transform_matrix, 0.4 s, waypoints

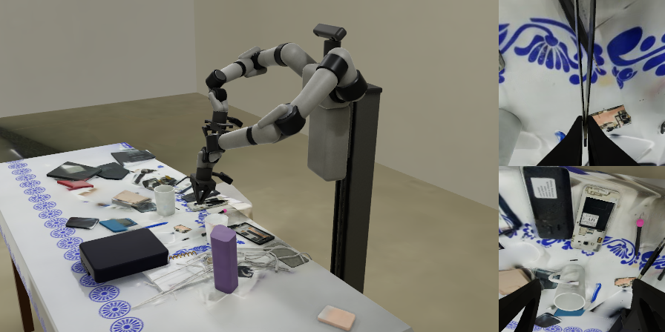R 360 -201 231, 18 6 -98, -38 93 -1, 74. L 476 -29 81, 17 -1 -99, -7 100 -2, 4. Camera 928 1694 865, -33 -88 -34, -94 35 0
right matrix: -0.908 -0.377 0.183 0.360 -0.372 0.926 0.060 -0.201 -0.192 -0.014 -0.981 0.231; gripper: 0.074
left matrix: -0.983 -0.070 0.168 0.476 -0.072 0.997 -0.008 -0.029 -0.167 -0.020 -0.986 0.081; gripper: 0.004

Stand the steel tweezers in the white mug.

right gripper: 0.075
left matrix: -0.838 0.160 0.522 0.440 0.135 0.987 -0.087 -0.072 -0.529 -0.003 -0.848 0.166; gripper: 0.000
